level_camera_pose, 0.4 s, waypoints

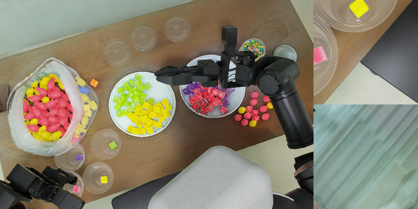R 7 848 284, -99 -9 -10, -13 77 63, 31. L -270 1029 -21, 15 98 -9, -52 0 -85, 26. Camera 1105, 0 97 23, 100 0 0
R502712321401491490487577563031 L433757245515598491448500415026

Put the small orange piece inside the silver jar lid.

L431751246515599491448500415025
